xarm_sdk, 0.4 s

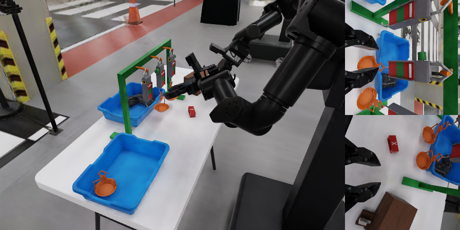R 394 -222 112, 52 15 -84, 29 -96 1, 41. L 517 37 170, 87 1 -49, 1 -100 1, 42. Camera 114 933 721, 32 -76 -57, -92 -39 0
right.set_servo_cartesian([394.3, -222.3, 112.4, 179.5, -32.9, 17.4])
right.set_gripper_position(332)
left.set_servo_cartesian([517.5, 37.1, 170.4, 179.4, -60.6, 1.1])
left.set_gripper_position(345)

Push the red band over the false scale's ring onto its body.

right.set_servo_cartesian([405.6, -166.6, 89.8, 179.9, -31.1, 22.3])
right.set_gripper_position(502)
left.set_servo_cartesian([511.3, 72.4, 172.9, 179.1, -76.3, 1.1])
left.set_gripper_position(433)
